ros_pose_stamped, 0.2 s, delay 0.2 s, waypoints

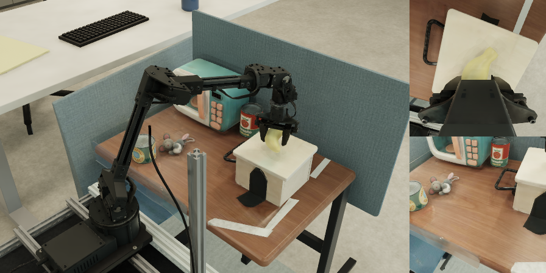R 372 -123 137, -1 -1 -100, 40 -92 1, 42. Camera -337 -606 734, 58 58 -58, 71 -71 0
pose: {position: {x: 0.3725, y: -0.1230, z: 0.1371}, orientation: {x: 0.979, y: 0.205, z: -0.004, w: 0.004}}
gripper: {position: 0.0420}

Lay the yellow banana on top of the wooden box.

pose: {position: {x: 0.3753, y: -0.1258, z: 0.1211}, orientation: {x: 0.978, y: 0.207, z: 0.001, w: 0.001}}
gripper: {position: 0.0352}
